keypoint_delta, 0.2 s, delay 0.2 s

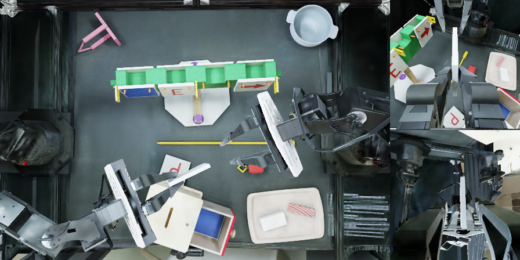R 60 532 -20, -72 62 -31, 40 0 -92, 31. L -43 527 -74, 78 52 35, 42 -2 -91, 7. Camera 862, -1 100 4, 100 1 0

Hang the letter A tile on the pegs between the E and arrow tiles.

R472509485500500494507498487 L500500500497500506503500494
